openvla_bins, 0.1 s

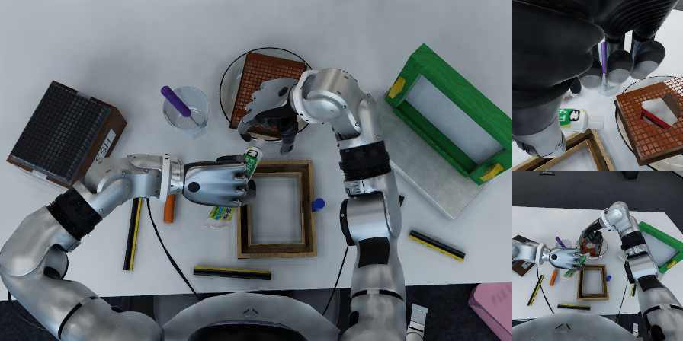R 19 -43 831, -1 67 74, 88 36 -32, 51, tips 2 -61 140, 1 -127 137, 13 -74 87, 27 -78 83, 40 -81 75. L -26 14 853, 38 -18 91, 90 28 -32, 26, tips -4 75 133, -6 115 132, 5 79 82, 19 82 79, 34 82 75. Camera 947, 0 -25 -97

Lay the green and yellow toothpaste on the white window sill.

128 128 128 128 128 128 166 128 128 128 128 128 128 128 128 128 128 128 128 128 128 128 130 128 129 128 128 130 37 128 128 128 128 128 128 128 128 128 128 128 128 128 128 128
